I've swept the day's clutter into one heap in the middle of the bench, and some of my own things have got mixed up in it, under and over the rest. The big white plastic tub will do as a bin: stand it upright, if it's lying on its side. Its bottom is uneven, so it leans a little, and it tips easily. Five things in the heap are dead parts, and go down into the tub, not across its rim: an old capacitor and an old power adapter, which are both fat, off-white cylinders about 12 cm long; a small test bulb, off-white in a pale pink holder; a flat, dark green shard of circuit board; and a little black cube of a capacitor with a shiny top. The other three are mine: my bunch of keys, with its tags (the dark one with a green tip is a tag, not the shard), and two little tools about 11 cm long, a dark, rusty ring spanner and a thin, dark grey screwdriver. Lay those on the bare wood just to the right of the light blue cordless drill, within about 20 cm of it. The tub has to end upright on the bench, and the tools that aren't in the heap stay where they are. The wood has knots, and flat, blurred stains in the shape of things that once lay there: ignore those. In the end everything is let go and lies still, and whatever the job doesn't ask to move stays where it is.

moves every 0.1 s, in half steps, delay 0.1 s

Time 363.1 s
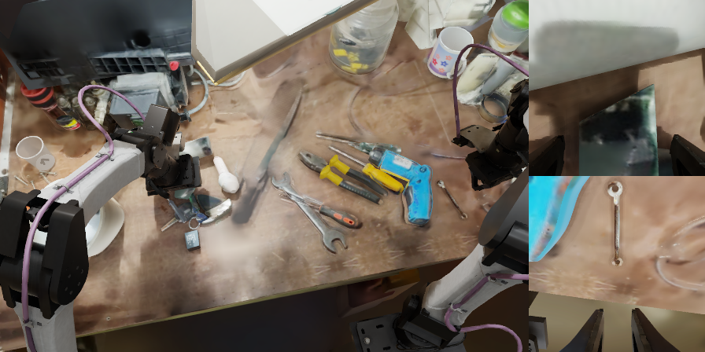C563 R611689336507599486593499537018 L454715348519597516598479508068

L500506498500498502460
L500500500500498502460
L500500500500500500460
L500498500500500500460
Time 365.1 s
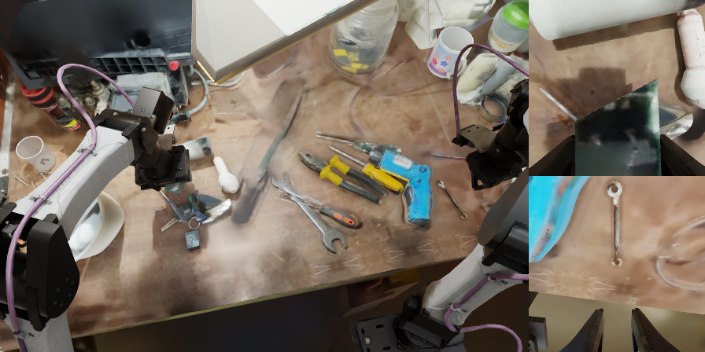C563 R611689337507599486593499537018 L453699344518598510598481509051

L491454512511500498490
L493456513511500496490
L496464509511500498490
L499482504506500499490
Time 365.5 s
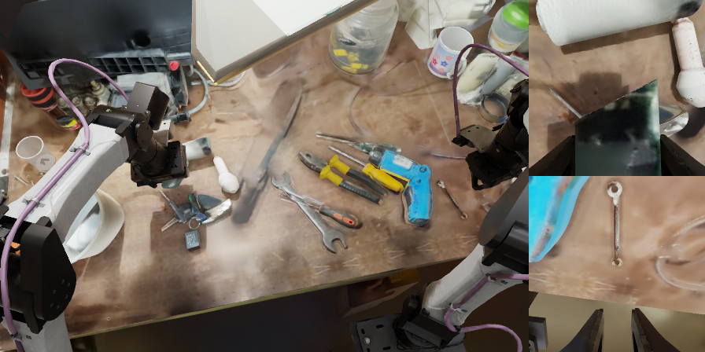C563 R611689337507599486593499537018 L452694345519597515598480508051

hold
L500508500
L500510500
L500510500
L500510500
L502508500
L502508500
L502508500
L502508500
L502508500
L500508500
L500508500
L500508500
L500508498
L500508498
L498506498
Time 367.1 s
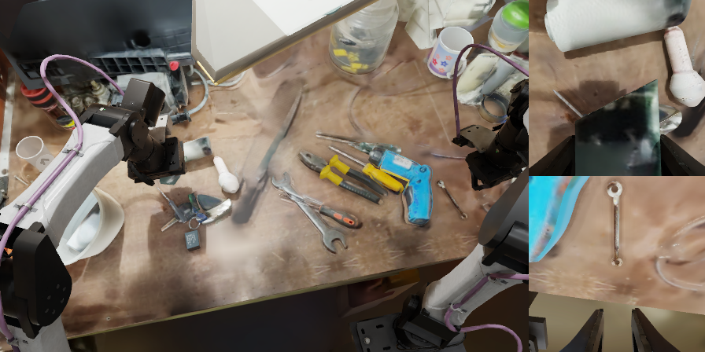C563 R611689337507599486593499537018 L452693346519597516598480508051

L498504498
L498504498
L500502498
L494492489497508503490
L486480481496514507490
L473458465497526514490
L463436453498536518490
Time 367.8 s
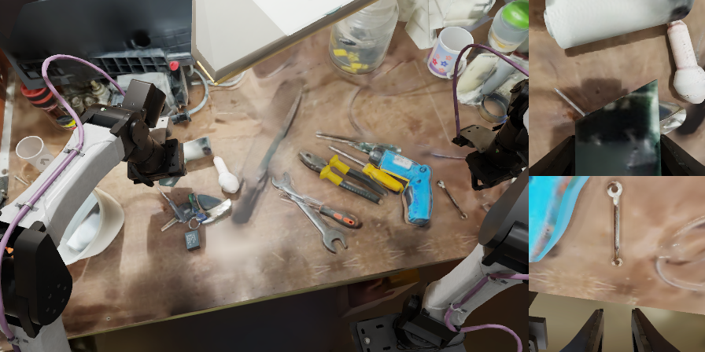C563 R611689337507599486593499537018 L451694344517598512598483504051

L465430462501532515490
R492500500 L461408461505536515490
R484500501502500502500 L456394456508538518490
R484500499 L459404461509534516490
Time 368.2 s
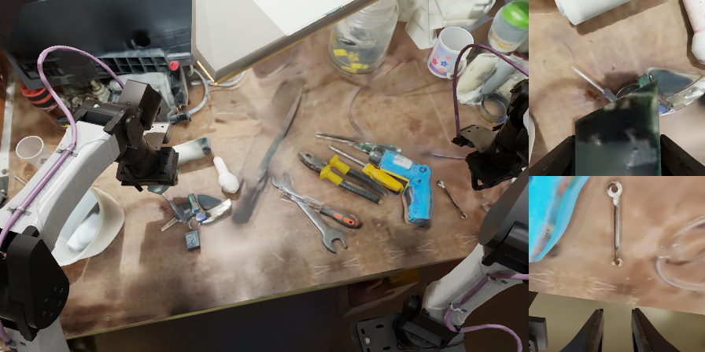C563 R611689337507599486593499537018 L446688339511599508599490487051

R466502497503498503500 L455404451509536516490
R448502495 L450406448508540518490
R448500493505500503500 L456418456507534516490
R436492494509500504500 L451414451508538518490
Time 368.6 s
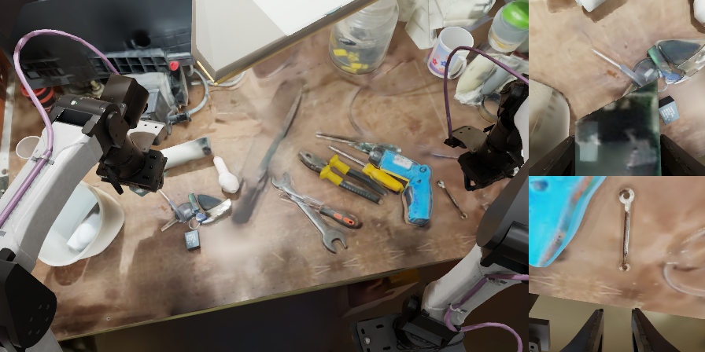C563 R605691337506599485592500540018 L441679333504600508595499470051

R428490495511500504500 L448414448508540518490
R438492493509502504500 L456424456509534514490
R428494493511500506500 L447428450509536514490
R422496491511502506500 L440434444509540516490
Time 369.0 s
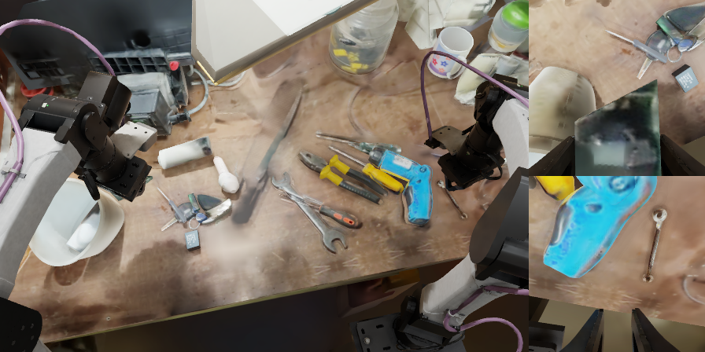C563 R596690337506599489591500542018 L435670328499599511589506454051

R408496488511502506500 L428444435508546518490
R399494492513500507500 L421450432508548518490
R403494493513502507500 L418468435506552518490
R406496492512504509500 L419484441504554517490
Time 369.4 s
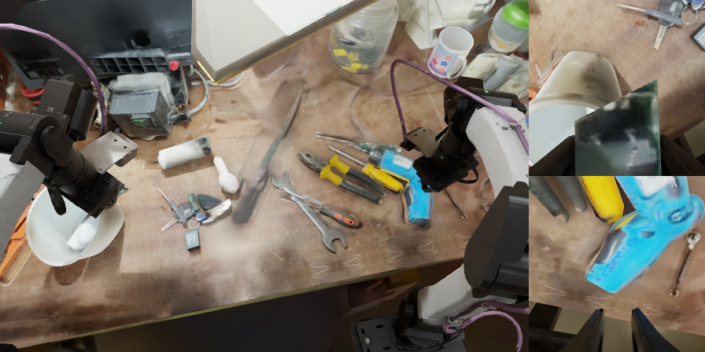C563 R581690336505600493589499546018 L423665320494599514577514438051

R406498492512506509500 L425510457503556515490
R406498492512506509500 L432526473504558511490
R406498492512506509509 L444542494505558507490
R408496492512506509509 L456550507505558503490
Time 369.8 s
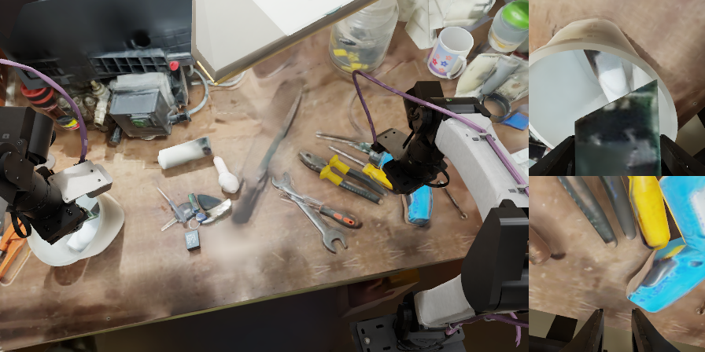C563 R566690336503600497587499548022 L411671313491599511560515421051

R408498492510506508505 L477556520505558495490
R408498492510506510500 L491560525504556491490
R408498492510506510500 L506564528501552486490
R410498491510506510500 L514572528496548483490
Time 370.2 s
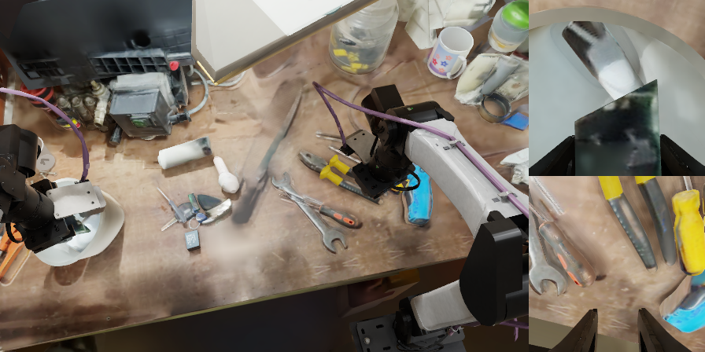C563 R551690335500600502586499551026 L406682314495599510539511409051

R410498493510504510500 L520558521496538483490
R409498495510504510500 L519540516499528484490
R409498497510506510500 L516514510503518486490
R408500500510506510500 L513502505504510489490
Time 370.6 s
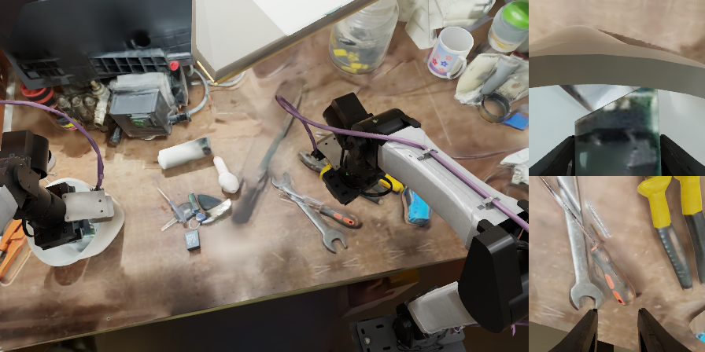C563 R537690333497600505585500553026 L408692318501600507525507404051

R405498506512506511500 L510496500502506490490
R406496508512504509500 L509496496500504492490
R406494510512504509500 L510496494500502492516
R406494510512504509500 L510496494499502494516
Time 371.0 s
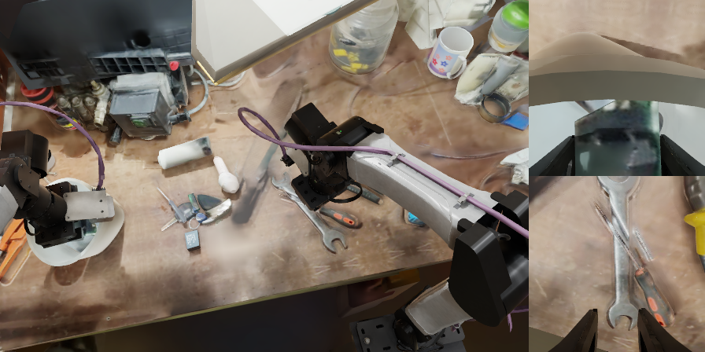C563 R521690332494600507583501555026 L408692318503600509523508403051

R408494511512504509500 L508496493499500494515
R408494509512504509500 L505496495
R408494509512504509500 L504492493
R408494509512504509500 L504488491
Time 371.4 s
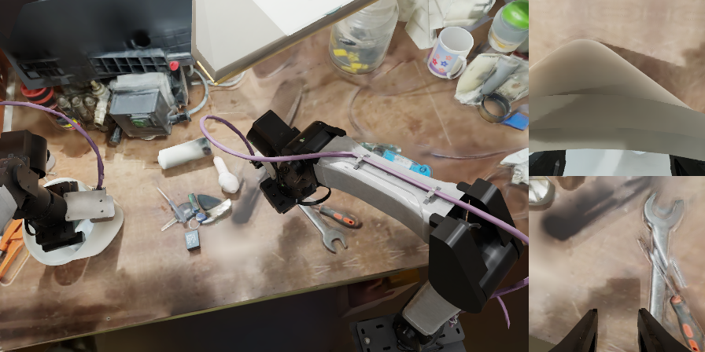C563 R506690331491599511582502557026 L409692318505599509523507403066

R408494509514504509500 L504472489
R408494509514504509500 L505458487
R408494509512502509500 L502434490507496506500
R406494510512502509500 L501416494514492509500
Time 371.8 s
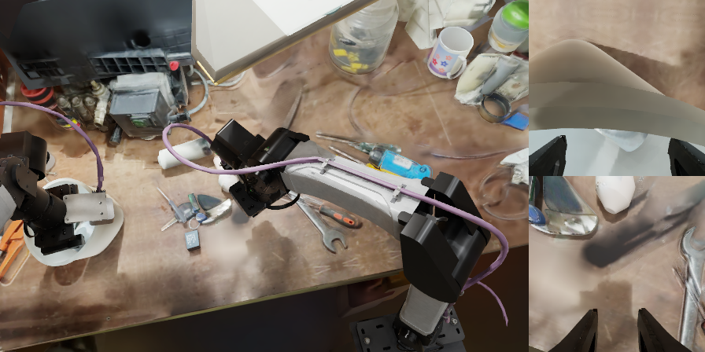C563 R492691330488598514581502559026 L410689316506600506523504403066

R406494510512502509500 L495406495521480517500
R407494506512502509500 L491406494524470522500
R408494507512502509500 L494414482523460517500
R409494505512502509500 L495420474520452511500
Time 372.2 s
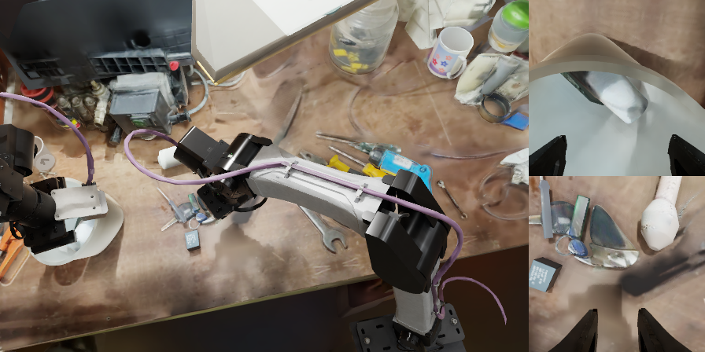C563 R477691330484597518579502561026 L410677315500599517532516407066

R411496505512502509500 L497434465517450496500
R419496505511502506500 L499446465515452487500
R441498506509502504500 L500460473511462486500
R454498504507502504500 L499472475508466481500
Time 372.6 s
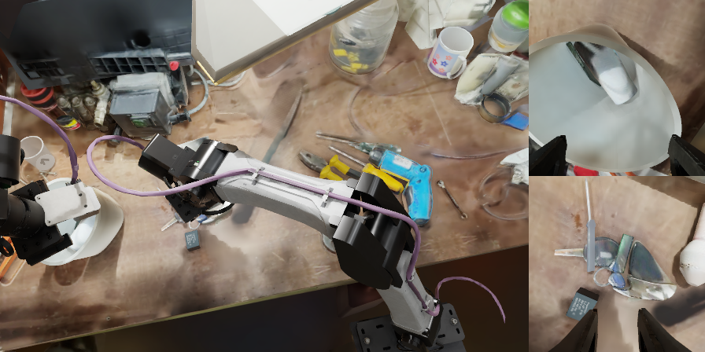C563 R462690330479595522578503563026 L410669309499597523550520416066

R466500505506502501500 L499480477505470478500
R466498505506502501500 L501480478507474477500
R471500502 L504482480506480481500
R479500502 L506482483506482481500
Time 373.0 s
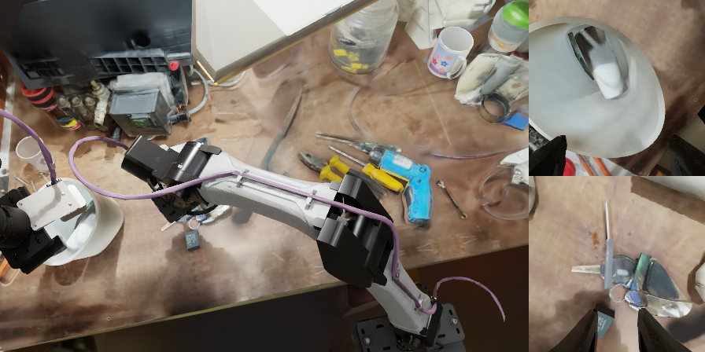C563 R457690331478595523578503563026 L409666306506597525562516424066

R485502501 L503484484504484480500
R487502503504502501500 L501486484505484478500
R489502502 L503484484507484479500
R491502502 L506486489505490485500
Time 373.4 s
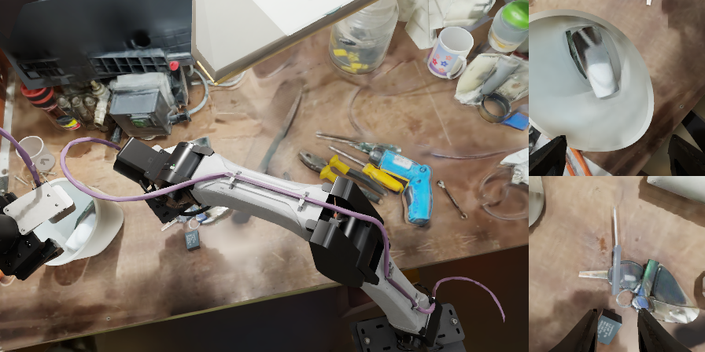C563 R455690330478595523578503563026 L409665303513595527570510429066

R491500502 L506486489505490485500
R493500505 L506486491505490485500
R495500503 L504488493504492489500
R495500503 L505490495506494493500
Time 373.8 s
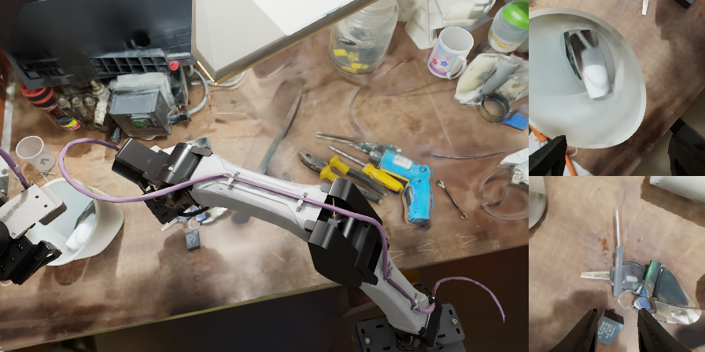C563 R454690330477595523577503563026 L409664302519594529573506432066

R497500503 L506492499
R497500503 L502494498
R497500503 L502494500
R497500503 L500496500
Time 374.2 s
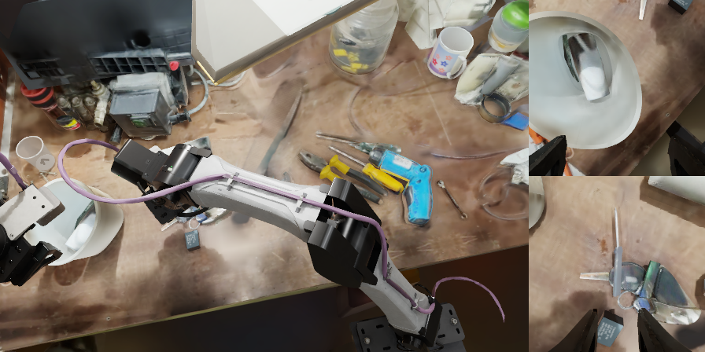C563 R454690330478594524578502563026 L410663301520593529573505432066

R496500501 L500496500
R496498501
R496498501 L499498504
R496498501 L499500504
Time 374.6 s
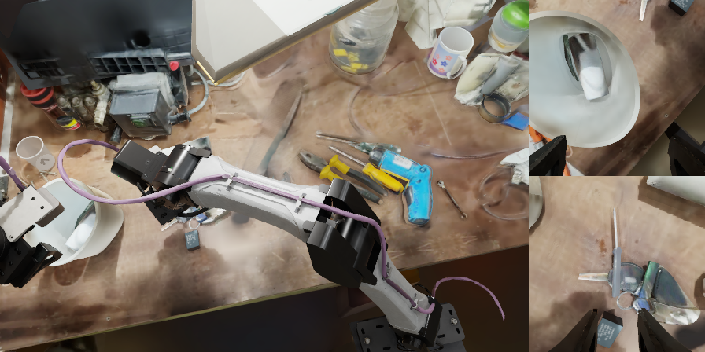C563 R454690331478594525578502562026 L410663301520593530574506433066

L499500504
hold
hold
hold
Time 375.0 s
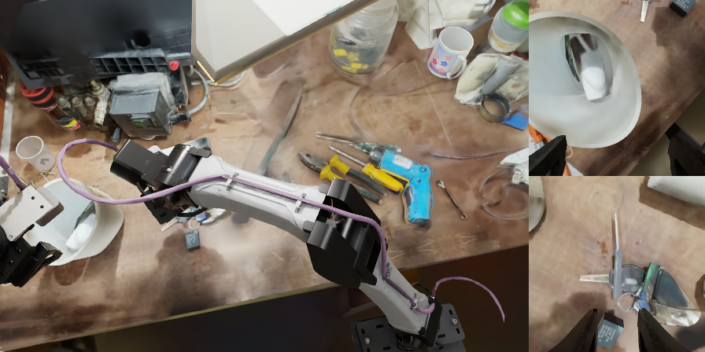C563 R454690331478594525578502562026 L410663301520593531575506434066

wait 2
R497512503
R494524507
R489550514
R485572521
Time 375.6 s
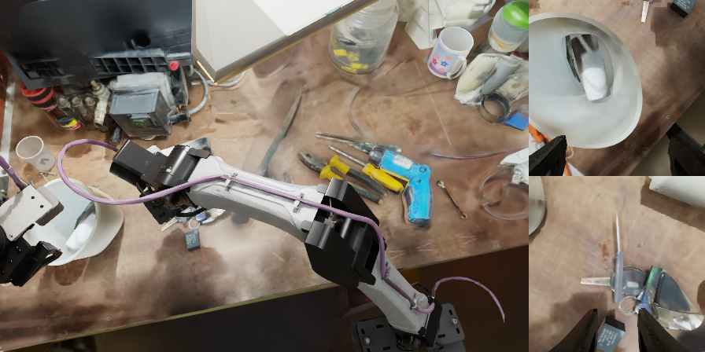C563 R452692331477594525578502562026 L410663302520593531575506434066

R484588525
R487598524500500498500
R491590525
R494580527
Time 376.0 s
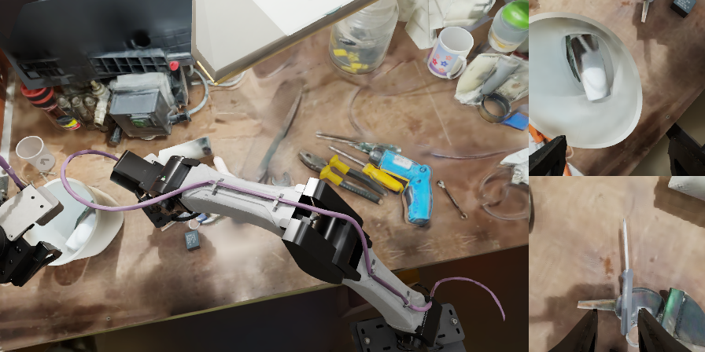C563 R449706334478594525578502562026 L410663302520593531575506434066

R494556525
R500540520
R505522513
R508512510
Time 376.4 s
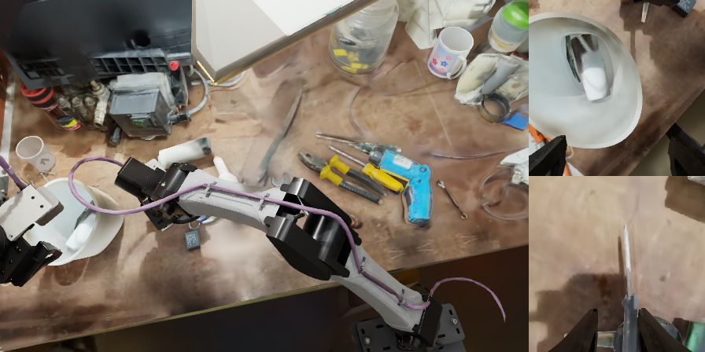C563 R447713336477594526579503562026 L410663302520593531575506434066

R510510508
R513510507
R513512507
R513512505
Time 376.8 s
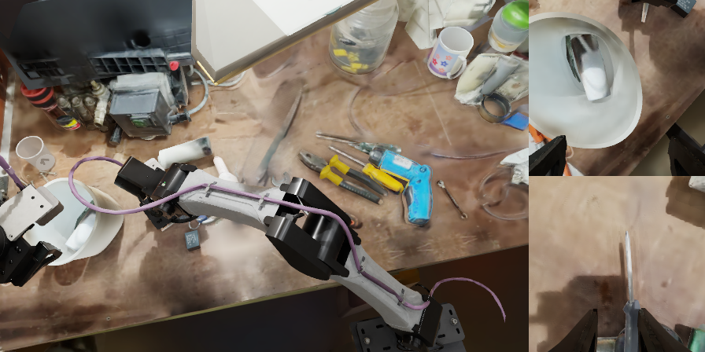C563 R446712337476593526578503562026 L410663302520593531575506434066

R510510500
R507508497
R503502497498498500474
R498500498500500500474
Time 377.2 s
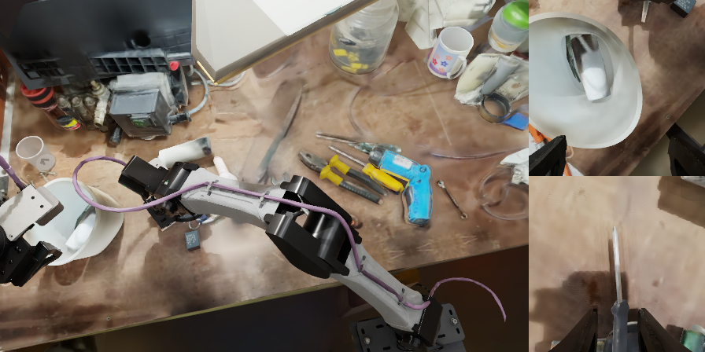C563 R448714337478594526578501562011 L410663302520593531575506434066

R498498498500500500490
R498498498500500500490
R498498498500500500490
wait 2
R498490498
R498480500
R500450500
R498420500
R504390501
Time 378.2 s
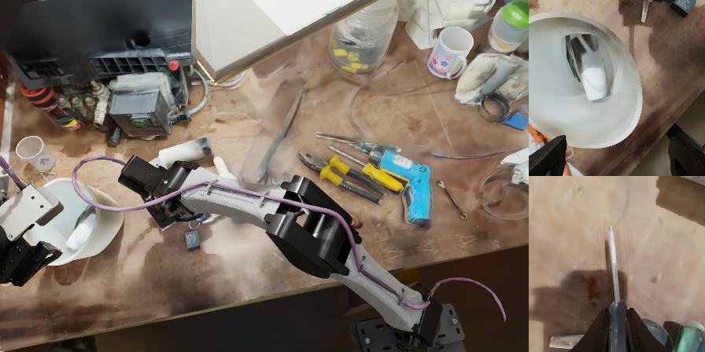C563 R448711337479594525578501562011 L410663302520593531575506434066

R516370501
R527384498
R533390499
R526410502
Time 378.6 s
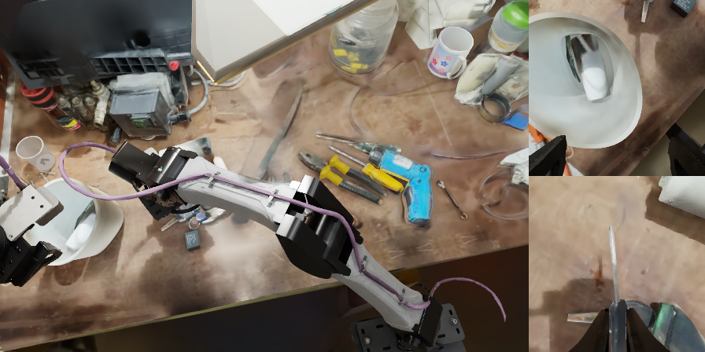C563 R450701337480595525578500562011 L410663302520593531575506434066

R516428503501500506490
R507442504503500507490
R503448503503500507490
R500448502504500509490
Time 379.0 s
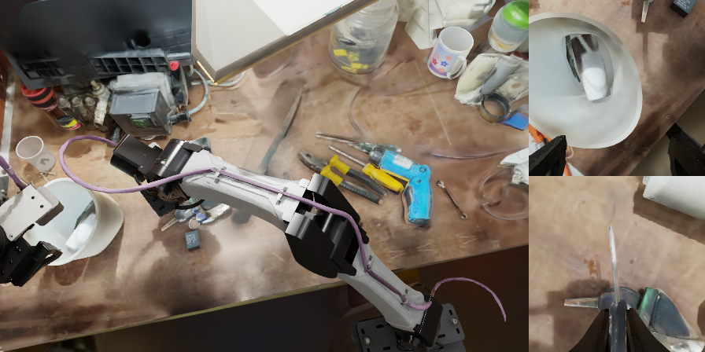C563 R452698337481595524578500562011 L410663302520593531575506434066

R499446504504500509490
R497448503504500509490
R499460504503500507490
R499480504
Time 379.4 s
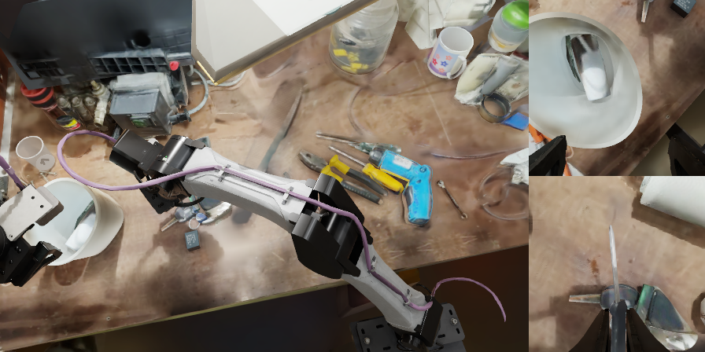C563 R451691337478594526578501562011 L410663302520593531575506434066

hold
R502512498
R500512498
R500512498
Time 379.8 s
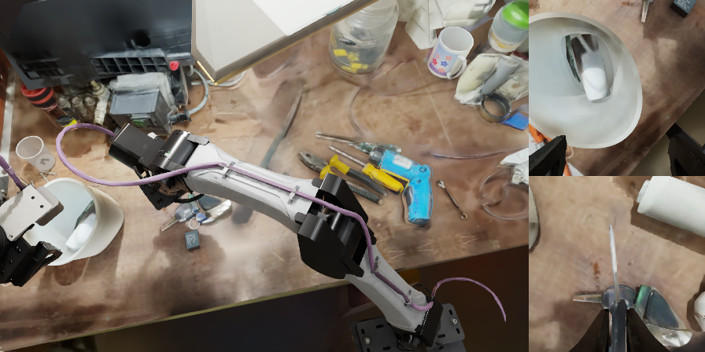C563 R452690338477594526578502562011 L410663302520593531575506434066

R498512500
R500512500
R500512500
R498510500
R500510500
R500510500
R500510500
R500510500
R500510500
R500510500
R500510500
R500506500
hold
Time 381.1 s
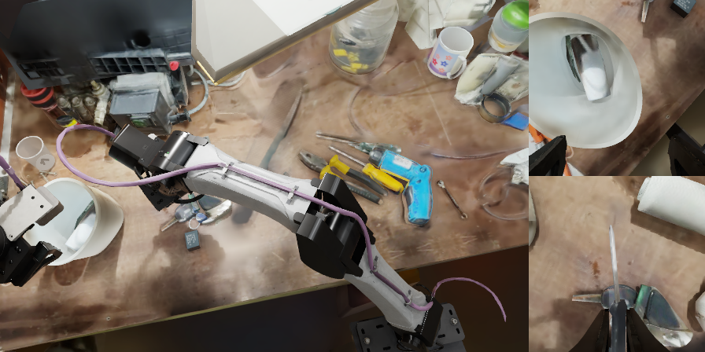C563 R452691338478594526578502562011 L410663302520593531575506434066

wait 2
R506500501
R514500503
R535500510
R552490515502502502490
